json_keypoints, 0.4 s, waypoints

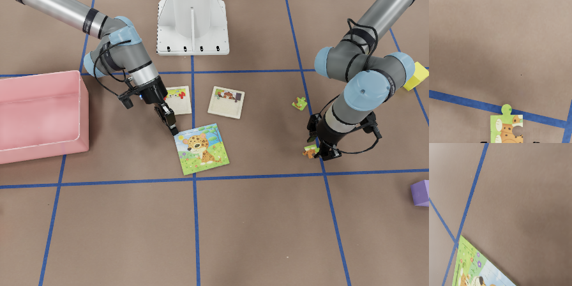R 444 -68 18, 60 38 -71, -60 -37 -71, 0. L 527 360 40, 0 0 -100, 97 23 0, 51. Camera 849 2 815, -41 6 -91, 6 100 4
{"right": {"points": [371.7, -113.7, 102.3, 449.7, -64.6, 24.8, 437.5, -72.2, 10.4]}, "left": {"points": [527.1, 359.0, 159.6, 562.0, 367.9, 39.7, 492.6, 351.2, 39.5]}}

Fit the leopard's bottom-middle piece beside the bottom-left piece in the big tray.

{"right": {"points": [371.7, -113.8, 102.4, 449.5, -64.8, 24.6, 437.5, -72.3, 10.5]}, "left": {"points": [526.1, 355.6, 143.0, 561.1, 364.4, 23.1, 491.7, 347.9, 22.8]}}
